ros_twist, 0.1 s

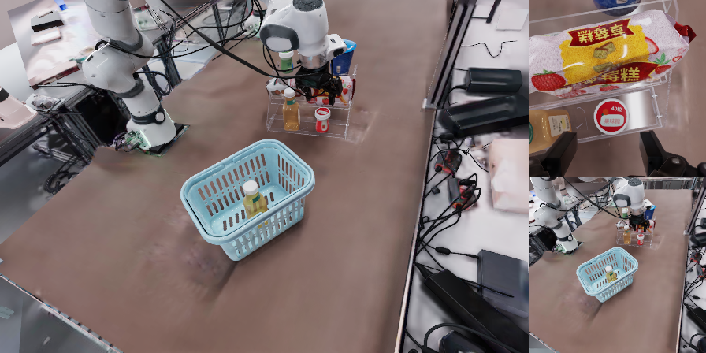R 618 220 151, 1 28 -96, 100 -4 0, 63. Camera 878 -606 743, -37 56 -74, 90 42 -13

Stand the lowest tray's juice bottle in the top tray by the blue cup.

twist: {linear: {x: -0.085, y: -0.052, z: 0.204}, angular: {x: -0.08, y: -0.05, z: -0.01}}
gripper: {position: 0.063}
